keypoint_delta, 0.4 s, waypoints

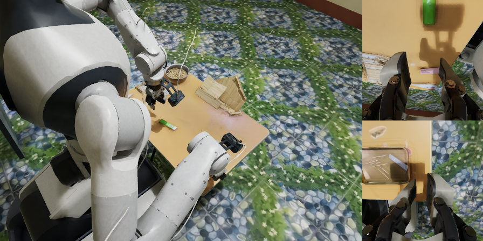R 129 783 389, 23 94 26, 65 5 -76, 13. L -106 765 695, 0 100 0, -57 0 -82, 41. Camera 859, 0 78 62, 100 0 0

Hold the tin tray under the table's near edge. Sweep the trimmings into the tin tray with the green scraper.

done
